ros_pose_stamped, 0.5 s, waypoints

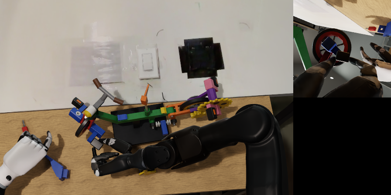R 388 122 131, 75 59 -32, -67 68 -31, 21, tips 15 89 169, 14 128 188, 6 91 124, -8 97 116, -31 110 118. L 439 283 92, 78 -20 -59, 18 -84 52, 37, tips -12 93 164, -12 151 170, -3 110 116, 11 112 111, 35 114 109. Camera 139 15 1118, 35 -4 -94, -12 -99 0
right_pose: {position: {x: 0.3875, y: 0.1220, z: 0.1312}, orientation: {x: -0.388, y: 0.712, z: 0.097, w: 0.577}}
right_gripper: {position: 0.0215}
right_thumb: {thumb_x: 0.0147, thumb_y: 0.0891, thumb_z: 0.1686}
right_index: {index_x: 0.0135, index_y: 0.1285, index_z: 0.1883}
right_middle: {middle_x: 0.0062, middle_y: 0.0914, middle_z: 0.1239}
right_ring: {ring_x: -0.0085, ring_y: 0.0969, ring_z: 0.1163}
right_little: {little_x: -0.0305, little_y: 0.1103, little_z: 0.1183}
left_pose: {position: {x: 0.4388, y: 0.2825, z: 0.0919}, orientation: {x: 0.871, y: 0.198, z: 0.399, w: 0.208}}
left_gripper: {position: 0.0373}
left_thumb: {thumb_x: -0.0123, thumb_y: 0.0927, thumb_z: 0.1637}
left_index: {index_x: -0.0124, index_y: 0.1515, index_z: 0.1703}
left_middle: {middle_x: -0.0033, middle_y: 0.1104, middle_z: 0.1157}
left_ring: {ring_x: 0.0109, ring_y: 0.1121, ring_z: 0.1111}
left_little: {little_x: 0.0345, little_y: 0.1136, little_z: 0.1093}

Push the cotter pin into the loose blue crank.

right_pose: {position: {x: 0.3854, y: 0.1221, z: 0.1291}, orientation: {x: -0.390, y: 0.712, z: 0.100, w: 0.575}}
right_gripper: {position: 0.0000}
right_thumb: {thumb_x: 0.0148, thumb_y: 0.0887, thumb_z: 0.1688}
right_index: {index_x: 0.0135, index_y: 0.1282, index_z: 0.1882}
left_pose: {position: {x: 0.4575, y: 0.3478, z: 0.0329}, orientation: {x: 0.897, y: 0.114, z: 0.425, w: -0.042}}
left_thumb: {thumb_x: -0.0122, thumb_y: 0.0933, thumb_z: 0.1636}
left_index: {index_x: -0.0123, index_y: 0.1506, index_z: 0.1702}
